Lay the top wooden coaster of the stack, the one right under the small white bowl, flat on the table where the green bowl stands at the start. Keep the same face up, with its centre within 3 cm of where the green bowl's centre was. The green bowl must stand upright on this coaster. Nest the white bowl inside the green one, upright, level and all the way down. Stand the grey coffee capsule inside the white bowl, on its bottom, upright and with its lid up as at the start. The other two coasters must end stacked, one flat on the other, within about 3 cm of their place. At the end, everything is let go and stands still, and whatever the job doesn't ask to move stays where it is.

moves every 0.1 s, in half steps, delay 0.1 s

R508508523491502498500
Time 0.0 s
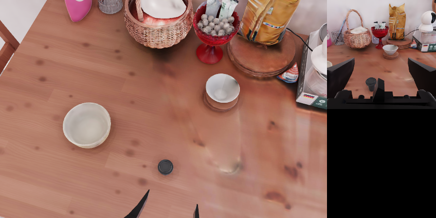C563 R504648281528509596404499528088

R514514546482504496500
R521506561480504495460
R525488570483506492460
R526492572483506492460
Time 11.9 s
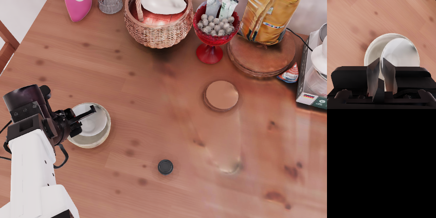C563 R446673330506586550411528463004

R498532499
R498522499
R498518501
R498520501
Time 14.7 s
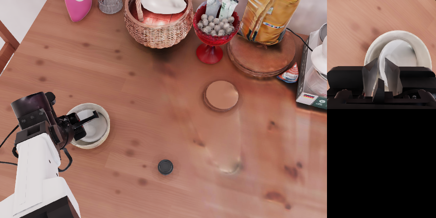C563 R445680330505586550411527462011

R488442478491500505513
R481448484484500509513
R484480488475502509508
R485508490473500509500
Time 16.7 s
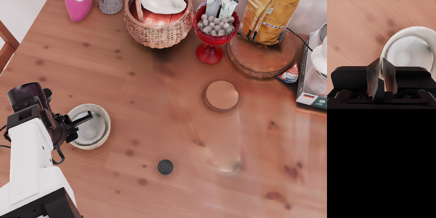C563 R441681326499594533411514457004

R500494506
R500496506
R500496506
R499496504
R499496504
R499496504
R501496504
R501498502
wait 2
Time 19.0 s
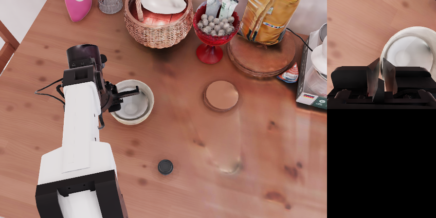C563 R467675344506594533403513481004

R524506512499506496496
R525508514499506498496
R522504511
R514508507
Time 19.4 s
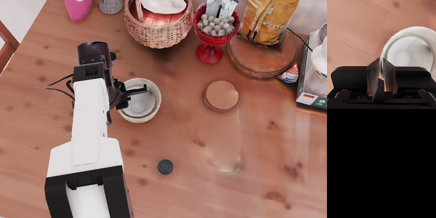C563 R471676346507594533402513484004

R505512503
R501516502
R502518501
R502518501
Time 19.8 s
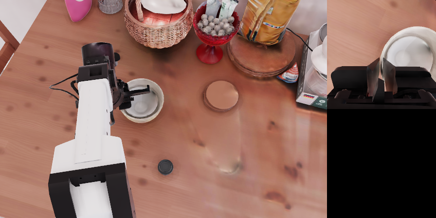C563 R472678346508594533402513485004

R502512501
R502506501
R502504501
R502502501
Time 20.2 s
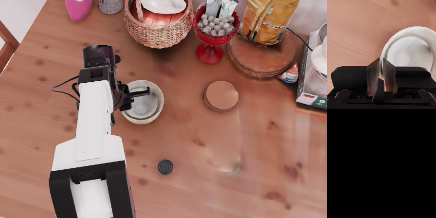C563 R472679346508594533402513485004

hold
hold
hold
hold
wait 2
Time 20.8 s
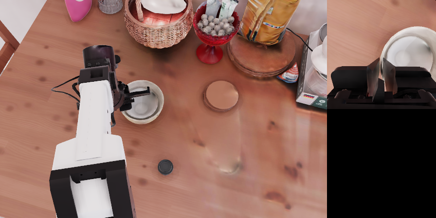C563 R472680347508594533402513485004

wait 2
R502500499499502498516
R502500499499502498516
R497502497498500501512
R494510491
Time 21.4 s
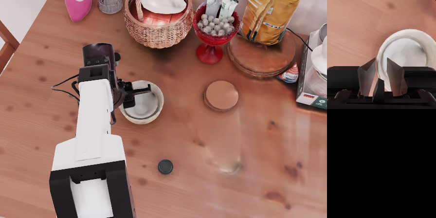C563 R474678348510593534402516486018

R494510491
R494508491
R496506493
R500474492
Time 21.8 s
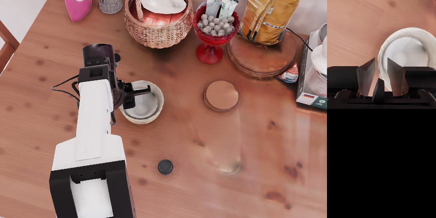C563 R473679347509594533402515485019

R504440491
R530432496501508504540
R556446501502518506540
R554472500499518504540
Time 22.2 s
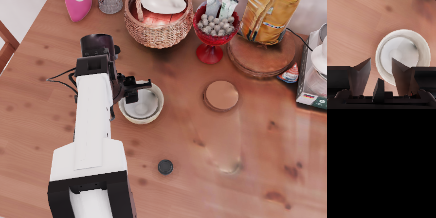C563 R475670346508594533402513487043

R559484503499520504535
R562488508502520506523
R577492510502522506509
R551498505499514504500
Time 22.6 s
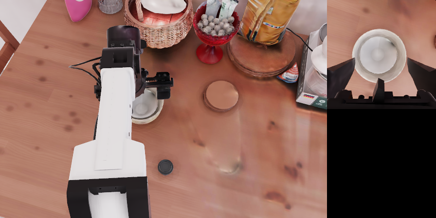C563 R488667347510594532401511500086

R549504503500518506500
R554506508500522508500
R571508510502526508500
R575518509500524506500
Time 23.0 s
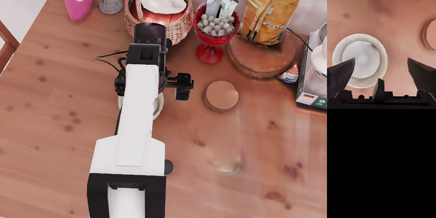C563 R499667348510595531401507512087

R567526511502520506500
R560530509501516504500
R541518507501510504500
R529520507501508502500
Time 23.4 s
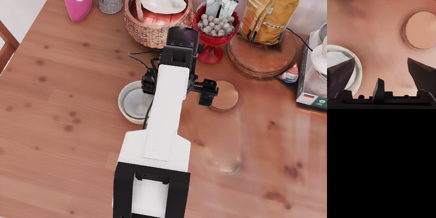C563 R512672349511595529403504524087

R522522506502506501500
R524526506502508501500
R524524506501508502500
R518520505501506502500
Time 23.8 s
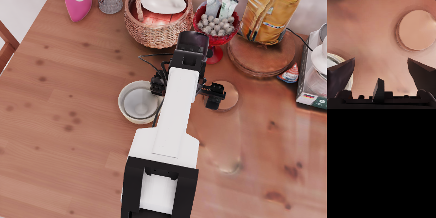C563 R516676350512595529404503528087

R516514504
R514510505502504501500
R513514503
R513516503501504502500
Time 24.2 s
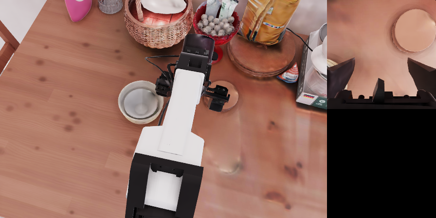C563 R519678350511595529405502530087

R513514503
R509508502
R505502503
R503502503
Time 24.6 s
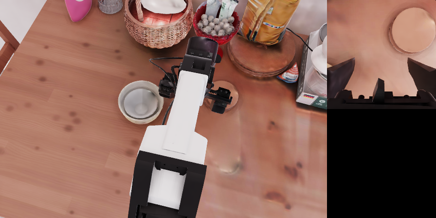C563 R520680350511595529405502531087

R502502501
hold
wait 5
R529502492
R558504486500502500500
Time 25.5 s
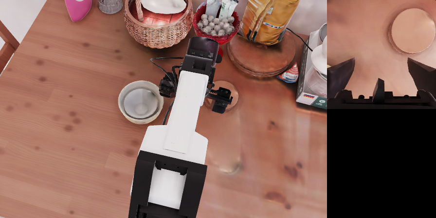C563 R521680350511595529405501531087

R551502488
R548506487
R547508489
R535506493
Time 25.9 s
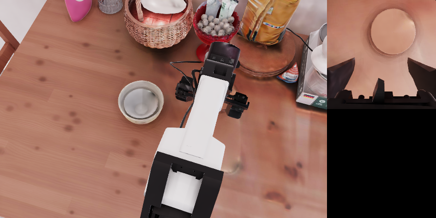C563 R531681348511595529406501533087

R520518499
R510526506
R508534512
R508530514
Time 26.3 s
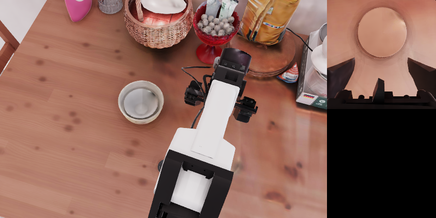C563 R536686347511595529406501533087

R506514513
R504502515
R507498519
R504502515
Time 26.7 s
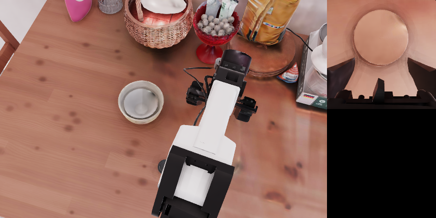C563 R537689350512595529406501533087

R502502508
R502502508
R503500512
R503502512
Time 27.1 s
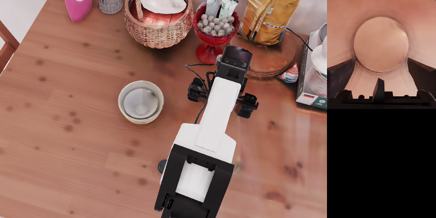C563 R538689353512595530406501533087

R503502510
R501502504498500501473
R500502500498500501473
R499502498498500499479
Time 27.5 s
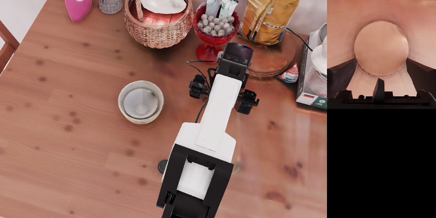C563 R538689355511595530406500533082

R499502496498500499479
R499502496498500499479
R499504496
R501502496
R501502498
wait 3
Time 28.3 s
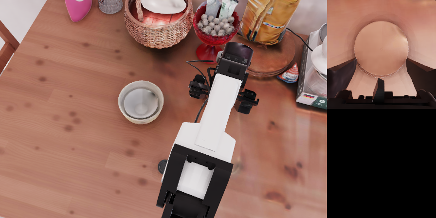C563 R538689355511595530406501533082

hold
R498466499
R495432497
R464412491502494501490
R434410485504490501490
R417438483504482501490
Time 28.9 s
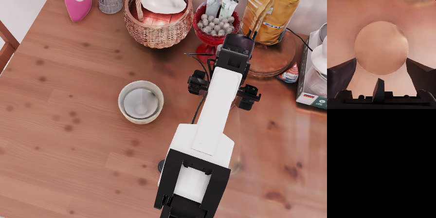C563 R535679352512595527405503532082

R419470483505480503490
R427486483505478503490
R453484496507484502490
R450480499509486502490
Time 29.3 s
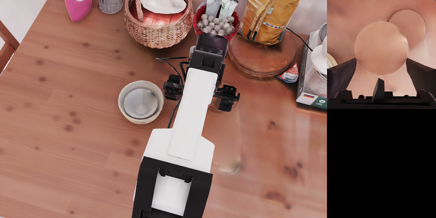C563 R521675347508596527402503521081

R437484490507484502490
R422484488507482502490
R441484497507486502490
R445484494507486502490
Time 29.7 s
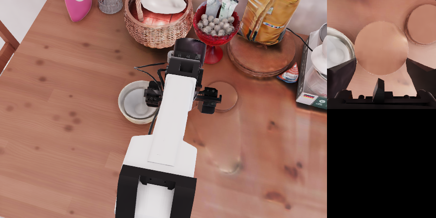C563 R510675344505596528401502511081

R437486488507484502490
R422484486507482502490
R443484495507486502490
R447484494507488502490
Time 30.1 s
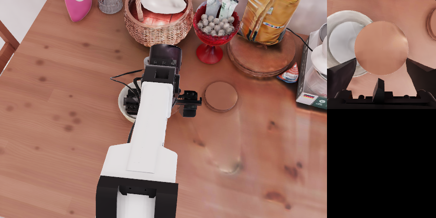C563 R498674340503596529400502502081

R437486488507486502490
R421486484505482503490
R442484493505486505490
R446486492505488505490
